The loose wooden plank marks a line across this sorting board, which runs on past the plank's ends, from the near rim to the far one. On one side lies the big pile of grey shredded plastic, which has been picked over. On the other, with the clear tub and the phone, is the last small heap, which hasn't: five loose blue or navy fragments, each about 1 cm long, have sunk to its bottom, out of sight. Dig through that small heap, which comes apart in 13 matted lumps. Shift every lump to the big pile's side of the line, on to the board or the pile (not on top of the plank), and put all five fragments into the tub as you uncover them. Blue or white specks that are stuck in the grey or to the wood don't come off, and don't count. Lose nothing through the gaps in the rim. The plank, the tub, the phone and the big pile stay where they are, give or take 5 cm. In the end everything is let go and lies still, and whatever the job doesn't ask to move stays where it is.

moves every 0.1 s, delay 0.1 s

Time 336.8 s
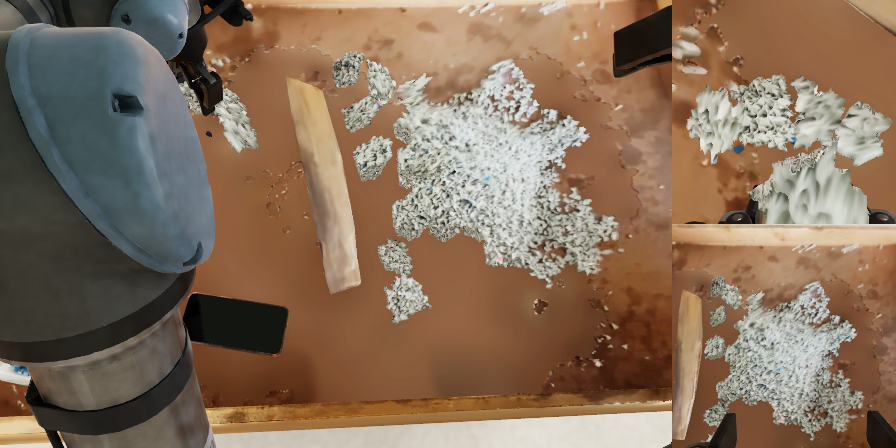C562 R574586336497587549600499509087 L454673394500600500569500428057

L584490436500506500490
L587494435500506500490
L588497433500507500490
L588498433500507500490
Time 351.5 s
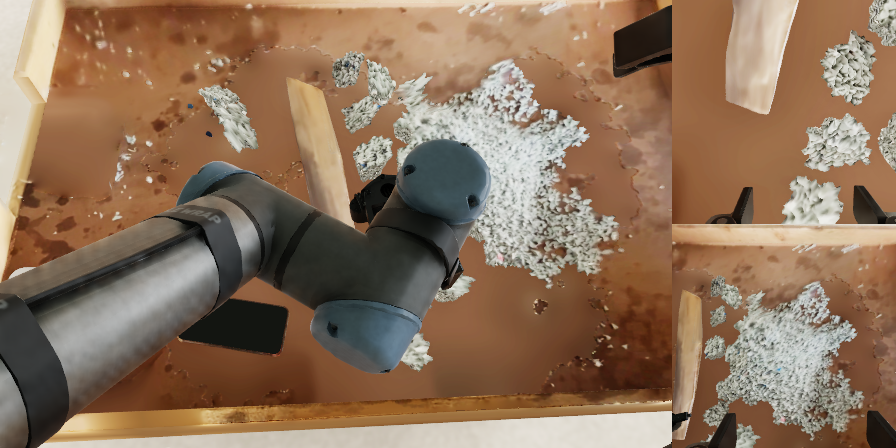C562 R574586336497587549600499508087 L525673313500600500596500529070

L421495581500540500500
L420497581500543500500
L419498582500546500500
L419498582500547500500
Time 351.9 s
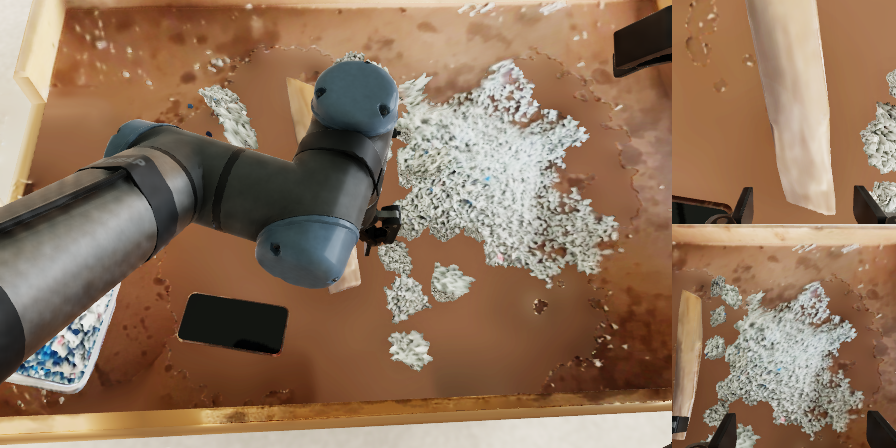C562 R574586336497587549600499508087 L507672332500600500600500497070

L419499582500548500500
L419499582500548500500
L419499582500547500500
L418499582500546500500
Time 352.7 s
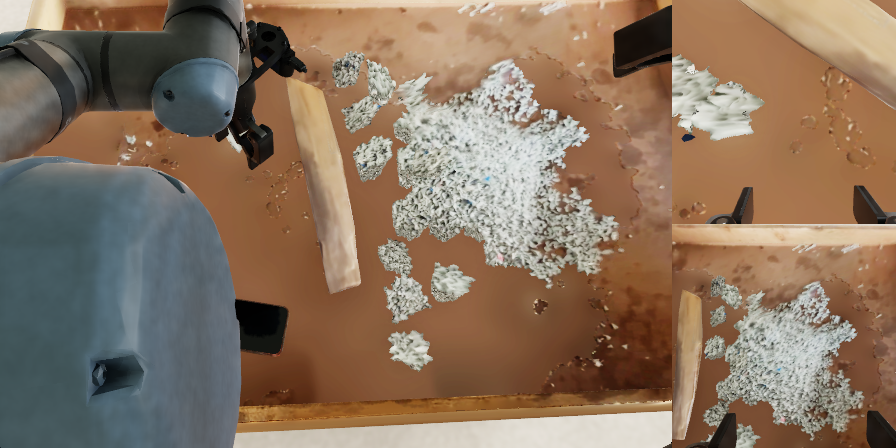C562 R574586336497587549600499508087 L469671372500600500570499429070

L439499560500524500500
L450499548500517500500
L467499532500511500500
L479499519500506500500
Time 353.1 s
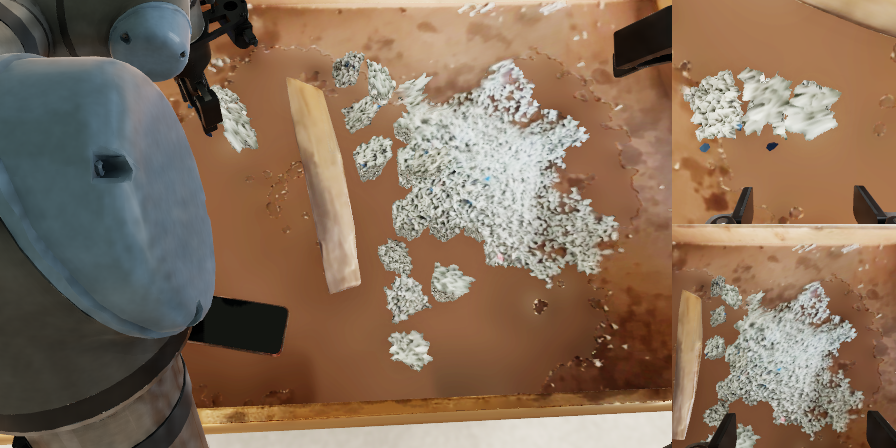C562 R574586336497587549600499508087 L453671387500600500553499415070

L488499510500503500500
L494499505
L497500502
L498500501
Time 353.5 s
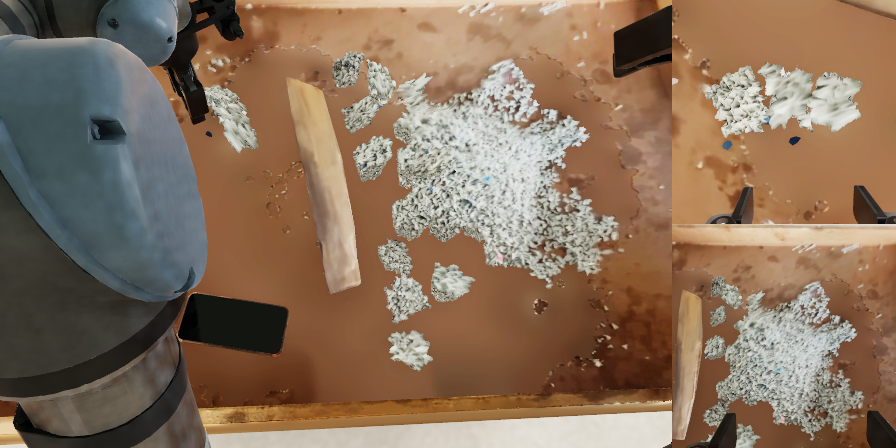C562 R574586336497587549600499508087 L450671390500600500550499413070

hold
hold
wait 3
L498501507500500500460
L496503513500500500460
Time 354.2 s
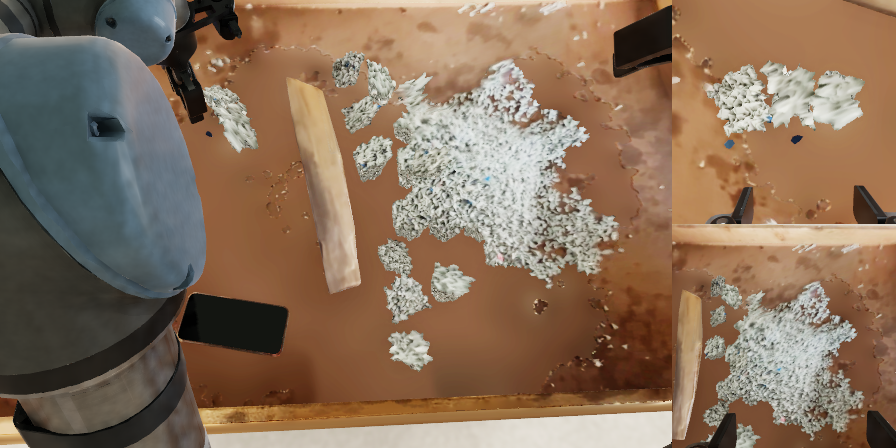C562 R574586336497587549600499508087 L449671391500600500549499413070

L491507528500500500460
L486511540
L483518548500500500466
L482523552500500500481
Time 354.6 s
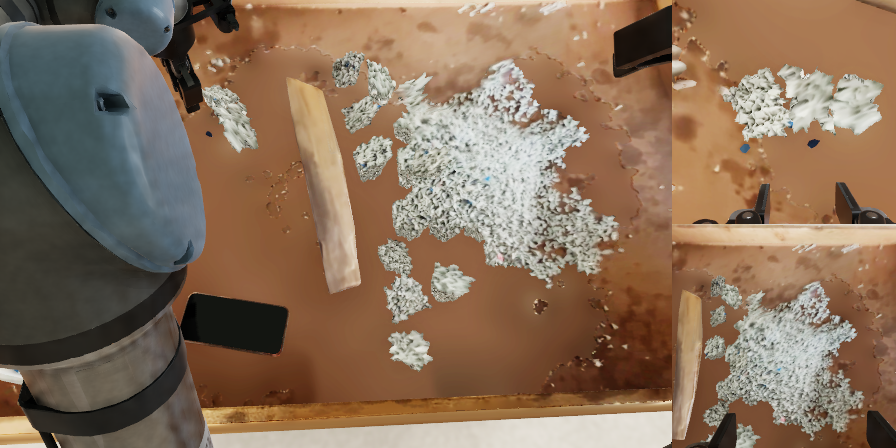C562 R574586336497587549600499508087 L447673396500600500549499413040

L486536540500500500495
L490546528
L494546516
L497543509
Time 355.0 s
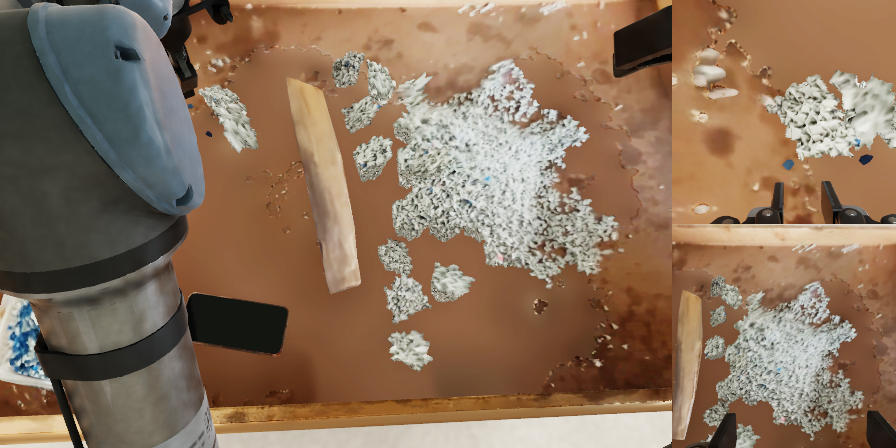C562 R574586336497587549600499508087 L444680406500600499549499413029

L499535504
L499528502
L500520500
L500512500
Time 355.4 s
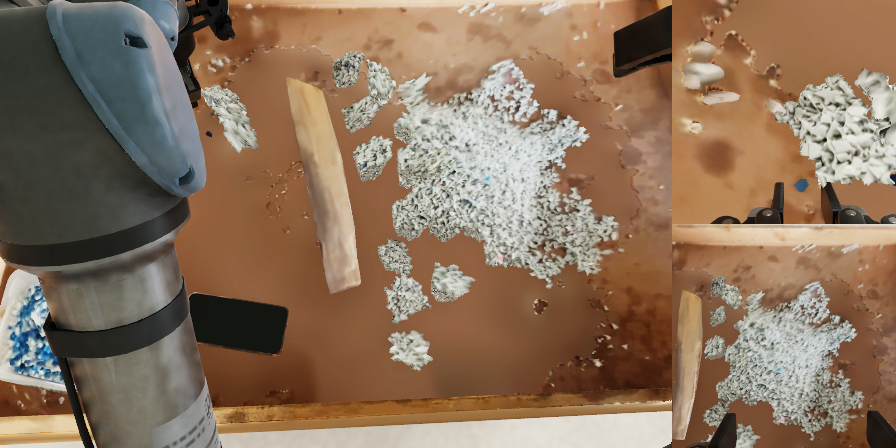C562 R574586336497587549600499508087 L443689408500600500549499413028

L500507499
L500504499
L500502499
hold
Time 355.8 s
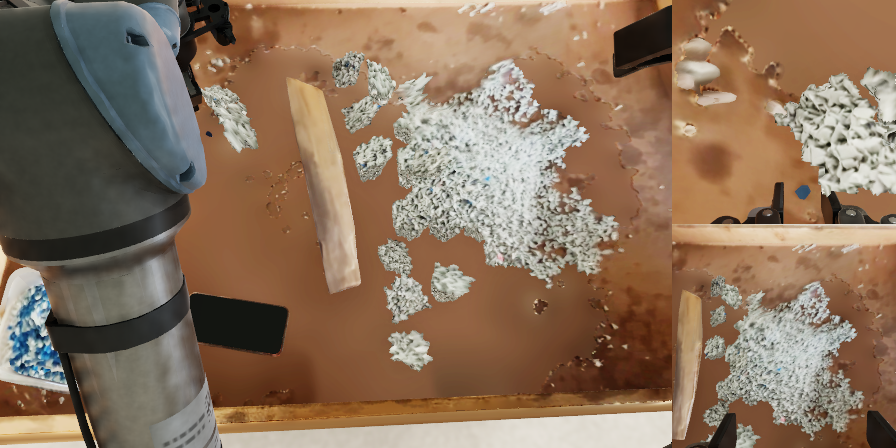C562 R574586336497587549600499508087 L443691408500600500549499413028

hold
hold
L500501500500500500472
L500502500500499500472
L500502500500499500472
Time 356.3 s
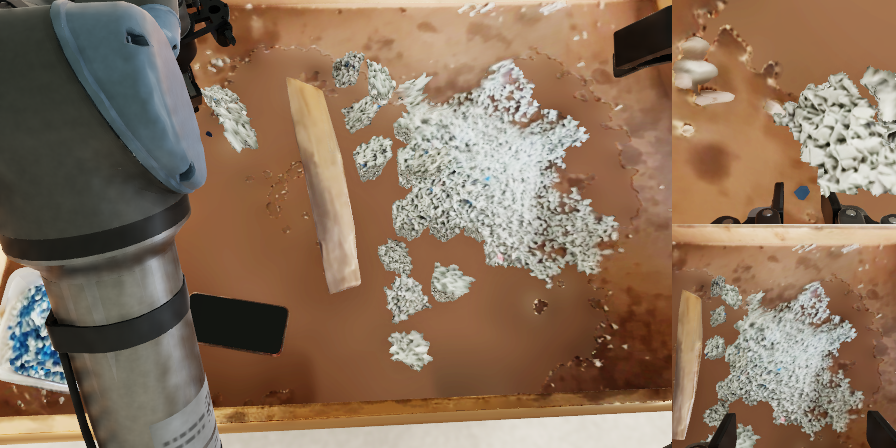C562 R574586336497587549600499508087 L443692408500600500549499413028

hold
L500501500500500500480
L500500500500500500491
L500500500500500500491
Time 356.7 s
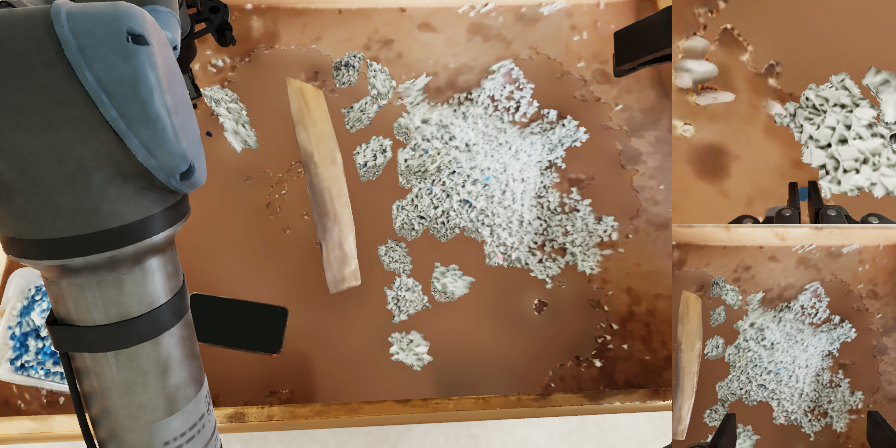C562 R574586336497587549600499508087 L443692408500600500550500413010

L500492500500500500491
L500484500
L500464499
L500444499
L493437479
L487437458
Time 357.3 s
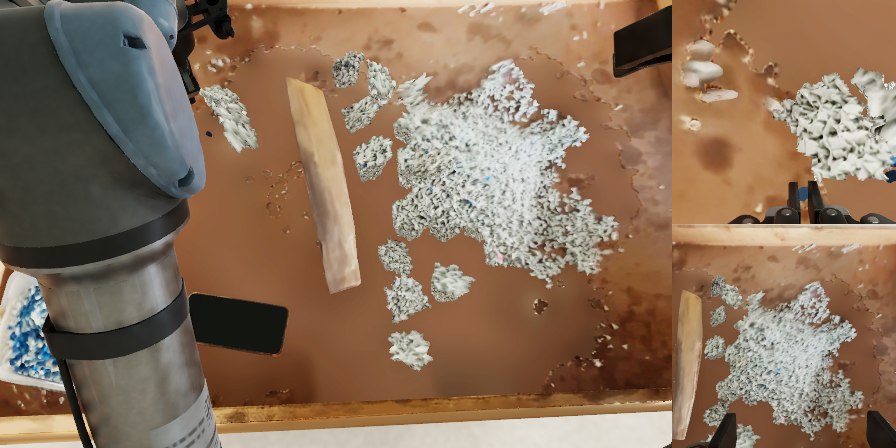C562 R574586336497587549600499508087 L443686407500600499550499413010

L480452434
L475468415
L472481404
L470488398
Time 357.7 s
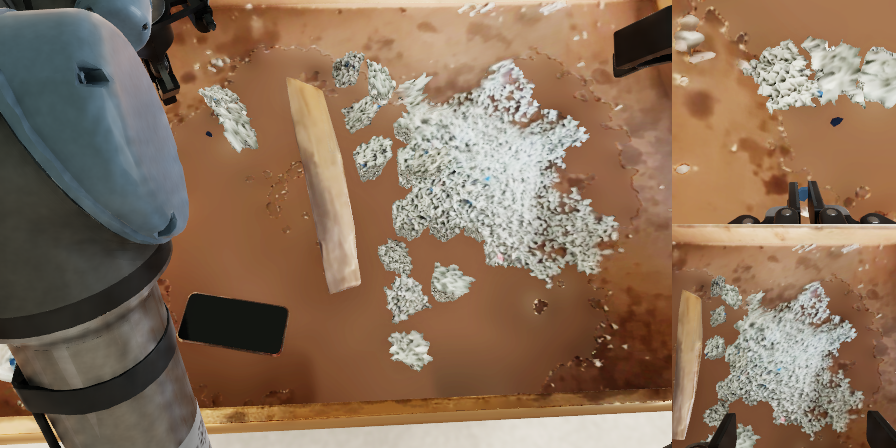C562 R574586336497587549600499508087 L439674394500600499550499413010

L469493395
L469495394
L469496393
L469496393
